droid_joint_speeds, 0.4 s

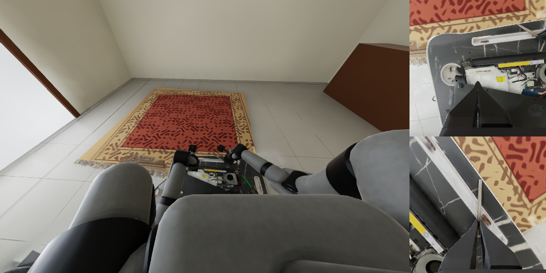R joints -13 16 -34 -75 -11 48 -31, 512 -94 16, 21 24 -95, 77 -64 1, 5. L joints 21 13 -12 -130 4 83 2, 423 135 107, 37 -8 -93, -20 -98 0, 0. Torso joints 286. Base. Camera 65 59 736, 70 0 -72, 0 -100 0

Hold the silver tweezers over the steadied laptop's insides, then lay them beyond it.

[0.00, 0.00, 0.00, 0.00, 0.00, 0.00, 0.00, 1.00, 0.00, 0.00, 0.00, -0.01, 0.01, 0.01, 0.01, 1.00, 0.000, 0.000, 0.000, 0.000]
